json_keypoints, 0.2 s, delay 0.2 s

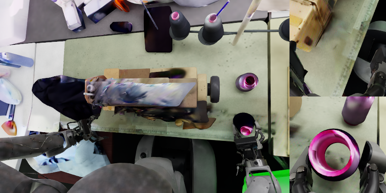R 241 -367 80, 94 20 -28, 25 -95 16, 78. L 199 269 125, 35 -77 -54, -91 -41 0, 108. Camera 305 -196 947, 5 30 -95, 2 -95 -30
{"right": {"points": [128.7, -390.8, 113.7, 229.0, -320.1, 71.8, 253.6, -414.1, 87.7]}, "left": {"points": [157.9, 360.8, 190.5, 140.9, 242.7, 125.2, 257.8, 295.0, 125.7]}}

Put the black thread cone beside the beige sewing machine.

{"right": {"points": [113.4, -353.8, 116.8, 203.0, -275.7, 79.2, 232.6, -336.7, 84.2]}, "left": {"points": [157.8, 360.6, 190.8, 140.8, 242.5, 125.4, 257.9, 295.1, 125.9]}}
